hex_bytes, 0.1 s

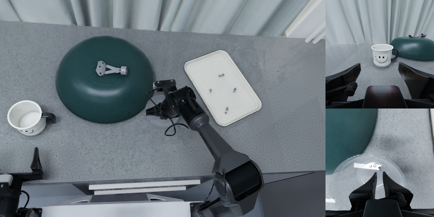R 145 817 349, -3 98 22, 98 -1 20, 14. L -304 778 176, -8 12 99, 100 2 7, 100. Camera 847, 15 90 40, 99 -16 0

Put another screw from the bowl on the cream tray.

800800800800800800DDC800800800800800800000
